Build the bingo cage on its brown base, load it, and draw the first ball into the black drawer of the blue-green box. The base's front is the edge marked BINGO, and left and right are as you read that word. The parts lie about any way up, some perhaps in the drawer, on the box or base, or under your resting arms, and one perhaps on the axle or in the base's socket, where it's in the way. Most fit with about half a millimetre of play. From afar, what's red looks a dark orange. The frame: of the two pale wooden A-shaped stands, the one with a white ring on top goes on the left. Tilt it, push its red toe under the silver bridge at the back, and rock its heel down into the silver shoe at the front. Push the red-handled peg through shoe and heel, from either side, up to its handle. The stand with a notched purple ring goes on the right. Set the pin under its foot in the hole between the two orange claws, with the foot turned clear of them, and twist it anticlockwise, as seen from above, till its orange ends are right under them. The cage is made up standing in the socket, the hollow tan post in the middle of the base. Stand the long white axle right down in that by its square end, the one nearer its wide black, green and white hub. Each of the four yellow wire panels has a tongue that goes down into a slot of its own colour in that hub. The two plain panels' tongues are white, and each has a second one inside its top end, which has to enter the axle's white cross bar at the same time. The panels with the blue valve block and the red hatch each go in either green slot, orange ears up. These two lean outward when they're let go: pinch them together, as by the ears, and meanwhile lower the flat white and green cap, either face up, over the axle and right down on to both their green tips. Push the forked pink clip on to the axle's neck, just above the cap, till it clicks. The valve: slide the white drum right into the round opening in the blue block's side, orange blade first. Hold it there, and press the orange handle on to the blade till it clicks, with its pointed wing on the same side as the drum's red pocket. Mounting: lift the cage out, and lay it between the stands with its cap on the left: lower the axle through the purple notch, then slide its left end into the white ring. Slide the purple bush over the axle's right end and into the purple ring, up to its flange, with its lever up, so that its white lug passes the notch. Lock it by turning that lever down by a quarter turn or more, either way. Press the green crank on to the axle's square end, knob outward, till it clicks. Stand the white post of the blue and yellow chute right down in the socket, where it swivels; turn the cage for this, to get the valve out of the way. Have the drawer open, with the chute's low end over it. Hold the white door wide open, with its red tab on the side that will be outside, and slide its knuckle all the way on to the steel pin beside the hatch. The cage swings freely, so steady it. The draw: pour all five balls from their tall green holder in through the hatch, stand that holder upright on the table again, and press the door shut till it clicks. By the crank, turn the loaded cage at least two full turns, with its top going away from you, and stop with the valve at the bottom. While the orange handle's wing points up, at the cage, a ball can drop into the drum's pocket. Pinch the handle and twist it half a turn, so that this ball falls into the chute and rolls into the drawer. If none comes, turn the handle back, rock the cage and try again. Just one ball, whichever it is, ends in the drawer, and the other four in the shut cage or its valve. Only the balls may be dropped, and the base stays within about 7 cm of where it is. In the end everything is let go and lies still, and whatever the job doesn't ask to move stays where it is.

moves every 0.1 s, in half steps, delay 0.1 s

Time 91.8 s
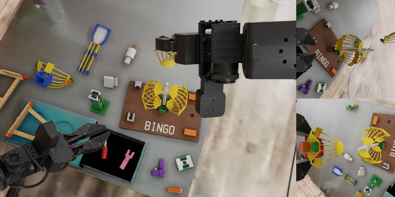C571 R516665346483583554401487489050e603612274 L471709301567558546556500417015e383621221

R502618515458528488490e427558555
R498610501459526489490e432560546
R494596490465522492490e440556536
R495574488472516495490e454544523
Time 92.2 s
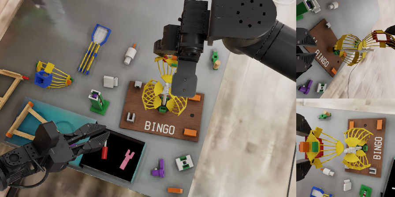C571 R517687348499596529401496511050e589623283 L471709301567558546556500417015e383621221

R496544491483508495490e470528512
R497518497494502498490e486512506
R496502499
hold
